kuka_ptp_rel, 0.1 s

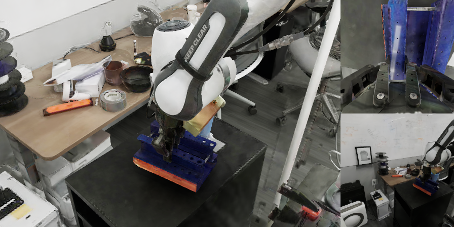R joints 8 16 -3 -141 4 157 -8, 481 45 96, 0 2 -100, 17 -98 -2, 26. Camera 46 548 739, 52 -60 -61, -76 -65 0

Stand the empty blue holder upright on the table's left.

PTP_REL {A1 2.01, A2 1.32, A3 0.36, A4 2.35, A5 -0.12, A6 -0.97, A7 4.60}
GRIP(0.0)
